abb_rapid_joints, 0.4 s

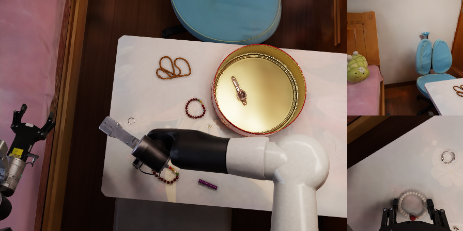R joints 80 2 -109 -87 126 48 -44, 310 113 15, 9 16 -98, 87 -49 0, 54. L joints 37 21 -37 -123 -31 23 -29, 374 391 181, 94 -17 -28, -17 -99 3, 69. Camera 216 14 1303, 16 2 -99, 10 -100 0
T_ROB_R: MoveAbsJ [80.4,2.5,-109.0,-86.6,125.8,48.5,-43.6], vmax, fine, tool0;
T_ROB_R: g_MoveTo 54.3;
T_ROB_L: MoveAbsJ [37.1,21.1,-36.7,-122.6,-30.7,22.6,-29.2], vmax, fine, tool0;
T_ROB_L: g_MoveTo 69.4;

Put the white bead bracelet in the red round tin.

T_ROB_R: MoveAbsJ [84.3,5.1,-107.4,-90.0,130.0,50.9,-45.3], vmax, fine, tool0;
T_ROB_R: g_MoveTo 13.7;
